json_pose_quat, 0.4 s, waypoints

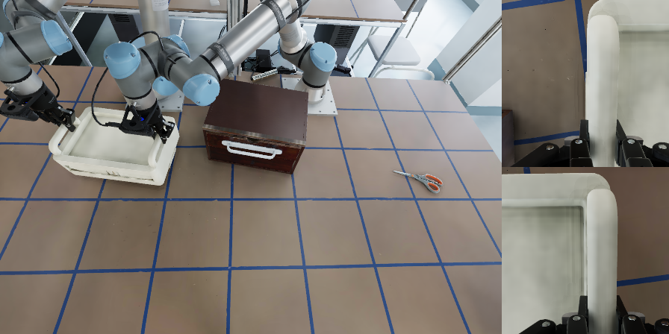R 346 -572 154, 0 1 -100, -13 -99 -1, 23. L 391 -252 154, 0 0 -100, -13 -99 0, 23. Camera 876 8 809, -50 7 -86, 3 100 6
{"right": {"position": [0.346, -0.572, 0.154], "rotation": [0.003, -0.998, 0.066, 0.000], "gripper": 0.023}, "left": {"position": [0.391, -0.252, 0.154], "rotation": [0.001, -0.998, 0.067, 0.001], "gripper": 0.023}}

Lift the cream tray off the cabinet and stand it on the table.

{"right": {"position": [0.347, -0.572, 0.139], "rotation": [0.002, -0.998, 0.066, -0.001], "gripper": 0.053}, "left": {"position": [0.392, -0.252, 0.138], "rotation": [0.002, -0.998, 0.067, 0.001], "gripper": 0.053}}
